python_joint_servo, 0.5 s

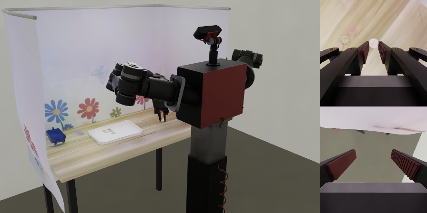R joints -76 33 110 -108 80 120 -50, 447 -439 140, 1 1 -100, 100 -1 1, 86. L joints -8 91 12 -62 -90 46 -38, 473 -144 31, 22 -33 -92, -82 -57 1, 25. Camera -1043 1142 848, 72 -60 -34, -64 -77 0
right.servo_j([-1.321, 0.581, 1.918, -1.885, 1.393, 2.100, -0.871])
right.gripper.move(0.086)
left.servo_j([-0.143, 1.589, 0.215, -1.077, -1.565, 0.810, -0.658])
left.gripper.move(0.025)

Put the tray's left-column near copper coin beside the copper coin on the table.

left.servo_j([-0.130, 1.603, 0.224, -1.063, -1.557, 0.796, -0.659])
left.gripper.move(0.040)
